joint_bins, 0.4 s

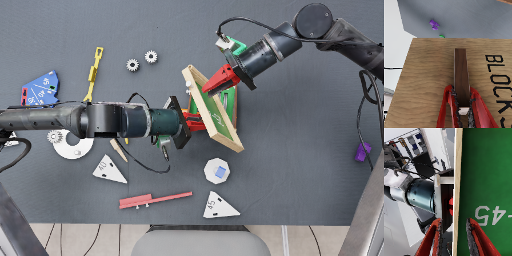R joints 45 150 -97 68 -68 35, 427 -38 381, -45 82 -36, -18 -48 -86, 21. L joints -43 143 -53 6 34 145, 371 -22 321, 6 -83 -56, 87 32 -37, 12. Camera 279 0 995, 11 1 -99, -2 -100 -1

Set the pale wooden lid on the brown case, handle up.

129 127 124 129 124 127 54 128 128 128 128 128 128 0
